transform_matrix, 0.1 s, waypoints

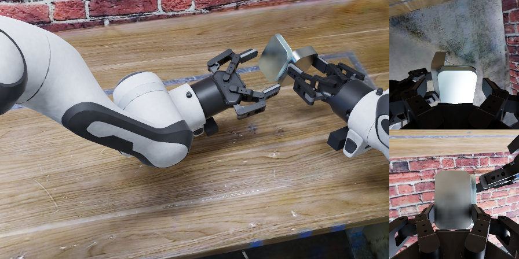R 529 -280 211, 94 33 -9, -32 94 14, 55. L 566 -211 183, 20 -96 19, 94 25 25, 84. Camera -149 97 859, 65 -15 -74, -22 -97 0
right matrix: -0.130 -0.319 0.939 0.529 0.100 0.938 0.333 -0.280 -0.986 0.137 -0.090 0.211; gripper: 0.055
left matrix: 0.290 0.936 0.201 0.566 -0.126 0.246 -0.961 -0.211 -0.949 0.254 0.189 0.183; gripper: 0.084

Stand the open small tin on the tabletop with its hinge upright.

right matrix: -0.131 -0.318 0.939 0.528 0.101 0.938 0.332 -0.282 -0.986 0.138 -0.091 0.205; gripper: 0.015
left matrix: 0.292 0.935 0.204 0.562 -0.122 0.248 -0.961 -0.181 -0.949 0.255 0.187 0.193; gripper: 0.085
